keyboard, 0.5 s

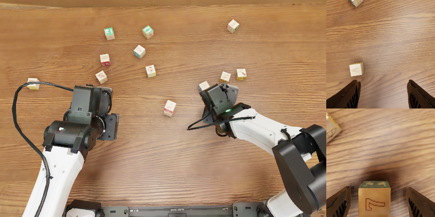R 188 887 286, 11 91 40, 97 -1 -25, 64. L -161 749 218, 6 91 41, 99 0 -14, 51. Camera 907, 0 95 32, 100 0 0

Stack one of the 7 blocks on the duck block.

R> d2 f1 s1 e1 x47
